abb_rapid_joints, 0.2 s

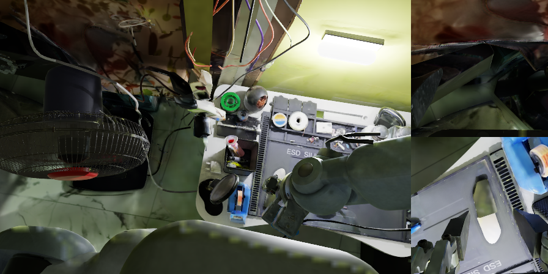R joints -132 -60 64 136 4 -25 -36, 216 -115 72, 2 8 -100, 35 93 8, 49. L joints 85 -25 -65 -83 -15 35 71, 424 564 161, 50 -30 -82, -51 -86 0, 101. Camera 107 36 974, 23 5 -97, 21 -98 0
T_ROB_R: MoveAbsJ [-131.6,-59.5,64.1,135.8,4.5,-24.7,-36.0], vmax, fine, tool0;
T_ROB_R: g_MoveTo 48.8;
T_ROB_L: MoveAbsJ [85.1,-25.3,-64.9,-82.7,-14.7,34.5,70.6], vmax, fine, tool0;
T_ROB_L: g_MoveTo 101.4;

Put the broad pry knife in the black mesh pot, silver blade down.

T_ROB_R: MoveAbsJ [-133.1,-65.0,64.6,136.8,2.5,-29.8,-37.0], vmax, fine, tool0;
T_ROB_R: g_MoveTo 50.1;
